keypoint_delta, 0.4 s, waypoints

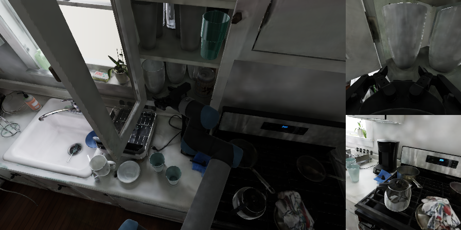R -48 601 576, -64 29 71, 74 0 67, 85. Camera 1131, 0 80 60, 100 0 0

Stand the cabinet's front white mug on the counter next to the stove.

R463502544504501504498501498
